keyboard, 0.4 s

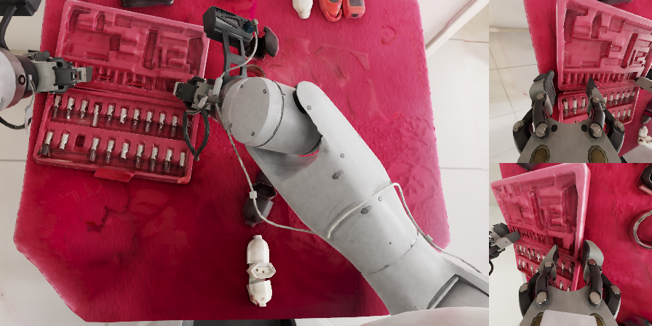R 31 683 297, -40 80 46, 90 44 2, 44. L -158 684 316, 32 82 47, 94 -32 -9, 56. Camera 707, 16 95 26, 99 -17 0

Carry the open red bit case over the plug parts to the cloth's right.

R> a6 r8 w2 L> d5 r7 s1 x1
